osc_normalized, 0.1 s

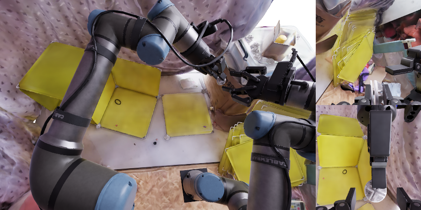R 348 -310 645, 61 61 -51, 78 -57 25, 60. L 372 -288 639, -37 -74 -56, -50 -35 79, 19. Camera 64 -7 1098, 41 -8 -91, -9 -99 5

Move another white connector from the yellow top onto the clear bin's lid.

[0.023, 0.028, -0.020, 0.000, 0.000, 0.000, -0.21, 0.000, 0.000, 0.000, 0.000, 0.000, 0.000, 1.00]
